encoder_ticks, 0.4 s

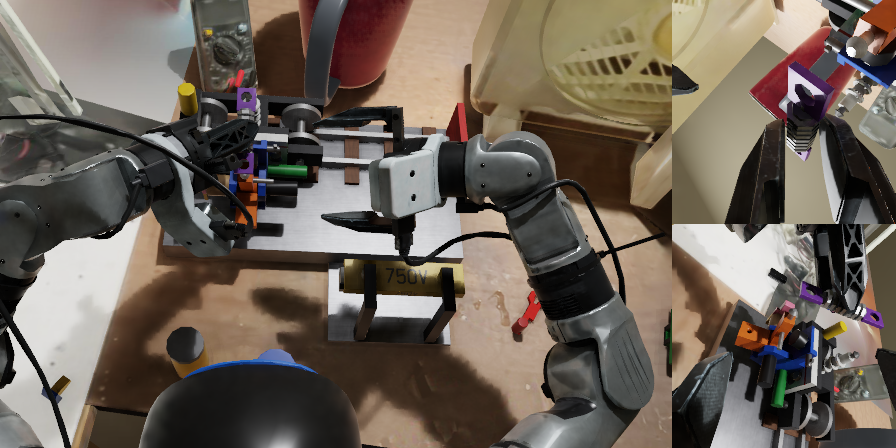R joints -63 -62 28 7 36 -7 66, 325 -57 193, 21 90 -37, 75 10 66, 81. L joints -75 53 -28 -2 36 -37 -53, 368 23 195, 65 -64 -41, 27 70 -66, 16. Camera -3 -2 716, 46 -10 -88, -5 -99 9
1331,1343,2361,2124,2460,1974,2801,81,1196,2650,1735,2024,2459,1628,1442,16

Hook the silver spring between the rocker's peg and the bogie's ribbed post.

1331,1343,2361,2123,2460,1974,2801,82,1217,2650,1737,2018,2478,1626,1462,0
